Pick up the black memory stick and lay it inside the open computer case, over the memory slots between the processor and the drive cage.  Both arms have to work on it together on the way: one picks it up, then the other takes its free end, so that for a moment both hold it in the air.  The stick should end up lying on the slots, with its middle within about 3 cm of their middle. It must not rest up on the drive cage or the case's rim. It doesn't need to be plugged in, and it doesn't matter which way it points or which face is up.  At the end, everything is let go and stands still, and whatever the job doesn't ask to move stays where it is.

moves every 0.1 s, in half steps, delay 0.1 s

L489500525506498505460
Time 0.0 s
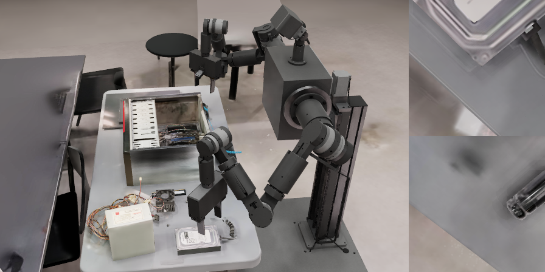C534 R500770745497600500425498567086e519744784 L503784537505600499558498581086e542754516

L477498554509494509460
L463498589515490514484e486498517
L450496614520490520500e486500521
L450496618522490520500
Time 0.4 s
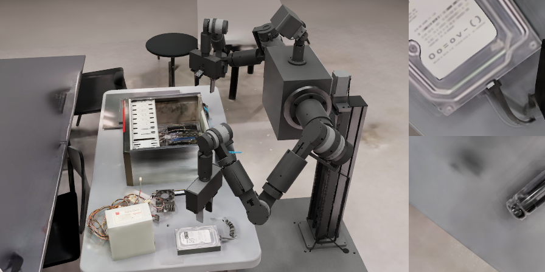C534 R500770745497600500425498567086e519744784 L497784550497600507553496585048e540755520

L450496620522488520500
L450496620522488520500
L450496620522488520500
L454504614520490518500
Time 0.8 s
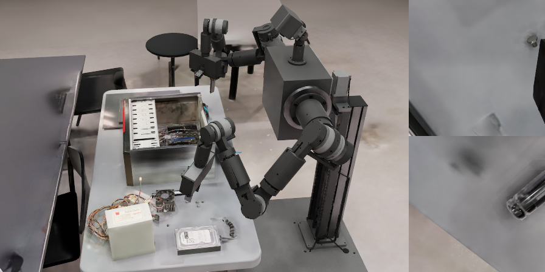C534 R500770745497600500425498567086e519744784 L486783576480596521545489589047e537759531

L461512609520490518500
L471528594519490516500
L478540582515492514500
L486538563511494511500
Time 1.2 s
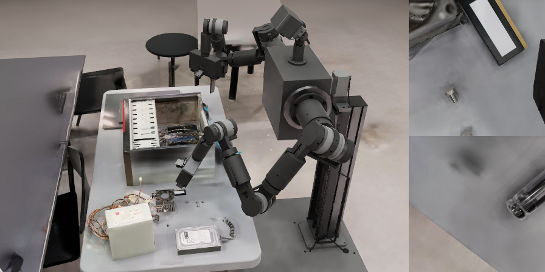C534 R500770745497600500425498567086e519744784 L478787598466588532540483590047e540766540

L491532547509496509500
L495518526506498505500
L501504508
hold
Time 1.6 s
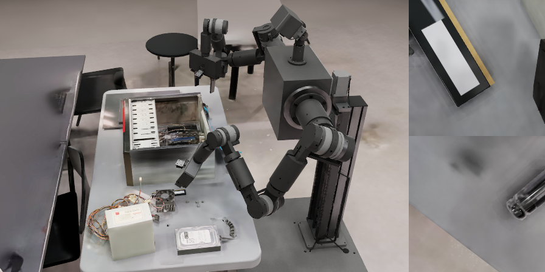C534 R500770745497600500425498567086e519744784 L477793606461585535538480590047e544771544

hold
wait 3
L499514508500500500460
L499530514500500500460
L498542518500500500477
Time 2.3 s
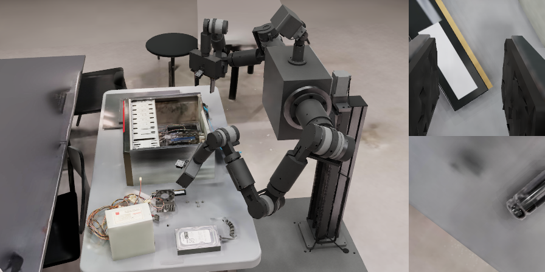C534 R500770745497600500425498567086e519744784 L476795607461585535538480590016e545772544

L500550520500500500492
L501542514
L501534510
L499518506
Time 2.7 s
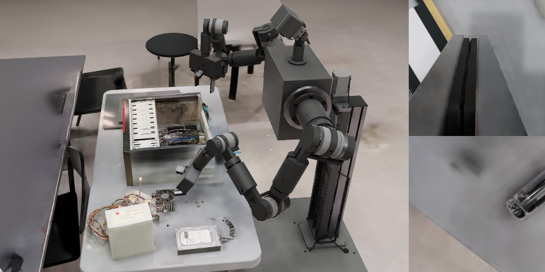C534 R500770745497600500425498567086e519744784 L476804610461585535538480590000e549775545

hold
hold
hold
L500504500
L500510498
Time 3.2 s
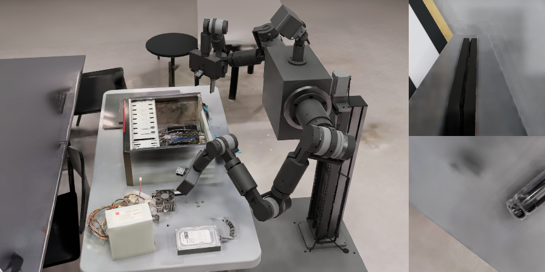C534 R500770745497600500425498567086e519744784 L476806611461585535538480590000e550776545

L498512498
L498510500
L503506494500510500500
L507502489500522500500
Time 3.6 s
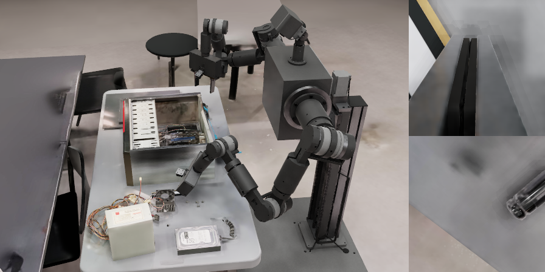C534 R500770745497600500425498567086e519744784 L476807611461584537540480589000e550776544

L510502483500526498500
L510502479500528498500
L508502483500524500500
L505502486500518500500
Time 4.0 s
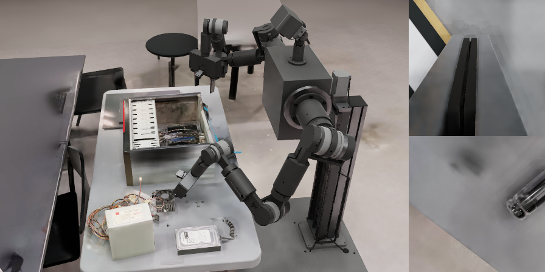C534 R500770745497600500425498567086e519744784 L478807608469584544557480579000e549773538

L503502492500508498500
hold
L500484500
L500468500
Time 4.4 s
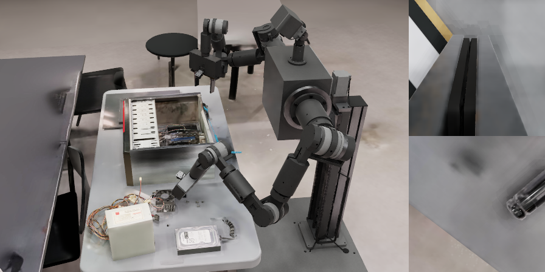C534 R500770745497600500425498567086e519744784 L478807606472585546561479576000e548772535

L500478500
L500494500
hold
hold
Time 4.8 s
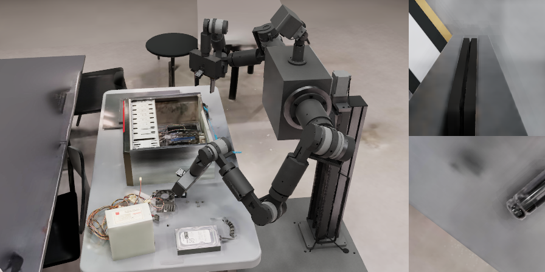C534 R500770745497600500425498567086e519744784 L478804606473585545561479576000e547771536

L500486498496488504540
L501470494491476505540
L501468494489468509526
L501470492487462511506
L503496492487460509500
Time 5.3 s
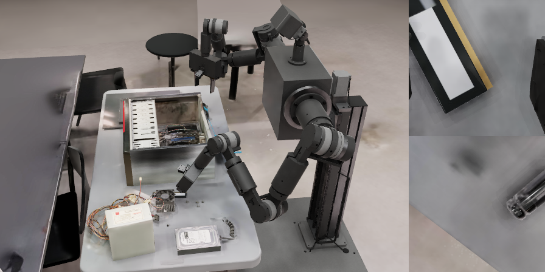C534 R500770745497600500425498567086e519744784 L478799604460586532544487589045e547772540

L503518492487460509500
L503520494489468507500e527528555
L502516496491476507500e529526553
L502510498496488504500
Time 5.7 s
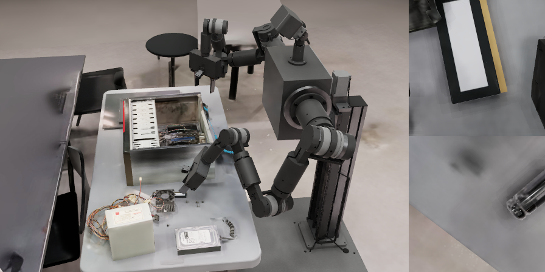C534 R500770745497600500425498567086e519744784 L479801603449585512519497598046e549776550

hold
hold
hold
L488518503500486500500
L476536504500472500500
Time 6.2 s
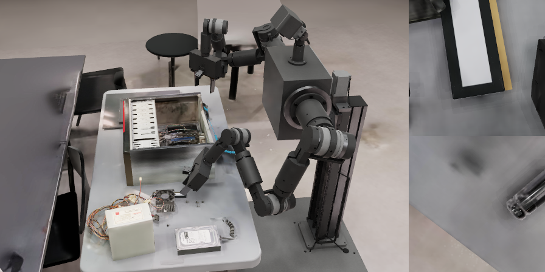C534 R500770745497600500425498567086e519744784 L479803603448585508514499599046e551778553

L486528503500484500500
L498514502
L500512500e517510512
L500512500e517510512
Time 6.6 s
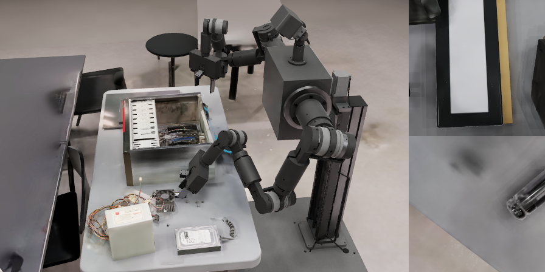C534 R500770745497600500425498567086e519744784 L476807603447585503505499600046e552778556

L502506502
hold
hold
hold
R500500500500500500463 L500500500500500500469
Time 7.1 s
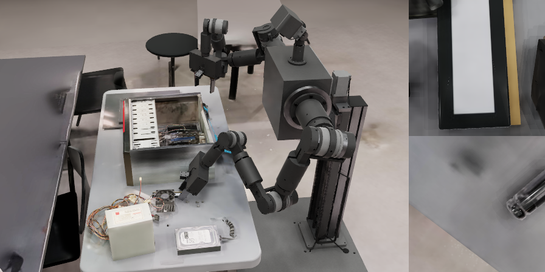C534 R500770745497600500425498567086e519744784 L476809603447585503505499600046e554779557

R500500500500500500463 L500500500500500500469
R500500500500500500486 L500500500500500500490
L500500500500500500490
L500500500500500500490
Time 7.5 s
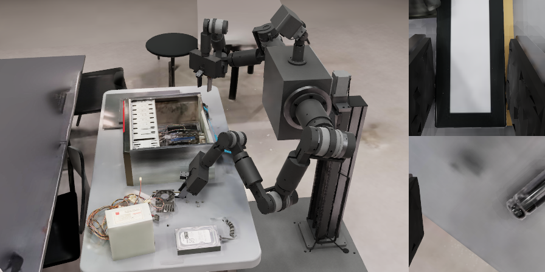C534 R500770745497600500425498567051e519744784 L476809603447585503505499600026e554779558

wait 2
R487474509489500507500 L504472500501500494490
R476448520479500514500 L506444501499500490490
R457442506462524520500e533482554 L506414499499500490490
R443442490447544523500e547500555 L509392495499502490490
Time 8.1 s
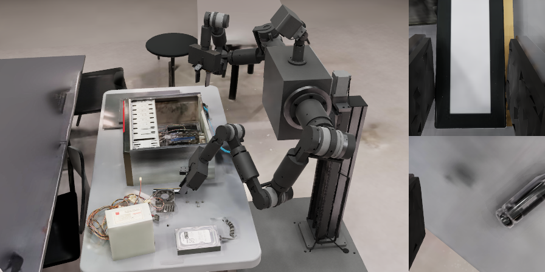C534 R496763746490599488427501569050e521743787 L477801603452588503504499600026e549775561

R447456467447562507500 L507378493501504494490
R453470443447576489500 L505370490500504498490e423418508
R468482422451574467500 L505368488e421406502
R479490407455572449500 L505366486496504500490
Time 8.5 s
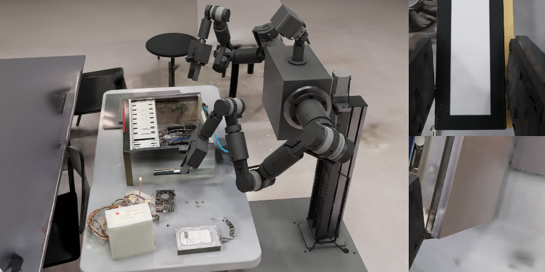C534 R486755737476588460471533590050e526745792 L479774601456590504506499600026e535761567

R484492400457572445500 L511386511496534498490
R484492400457572445500 L515406536498560498490e457418486
R489494386463570444500e468520437 L517450554498578498490e468444461
R495496373472568441500e460516420 L518488566496592498490
